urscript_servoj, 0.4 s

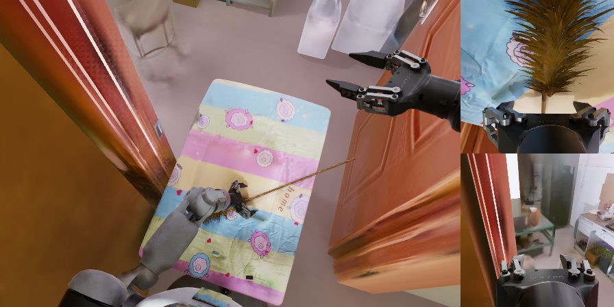R joints 92 45 -98 78 106 -41 -56, 479 -92 865, 35 85 -40, 93 -38 0, 63. L joints 71 -84 -17 -90 -154 -35 -43, 460 0 11, 42 -51 -75, 77 64 0, 102. Camera 108 -29 1329, 35 12 -93, 32 -95 0
servoj([1.5994, 0.7823, -1.7059, 1.3580, 1.8581, -0.7094, -0.9853]) # right
rq_move(96) # right
servoj([1.2363, -1.4711, -0.2911, -1.5721, -2.6803, -0.6088, -0.7438]) # left
rq_move(0) # left

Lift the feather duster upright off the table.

rq_move(98) # right
servoj([1.2316, -1.4723, -0.2943, -1.5637, -2.6767, -0.6067, -0.7496]) # left
rq_move(9) # left
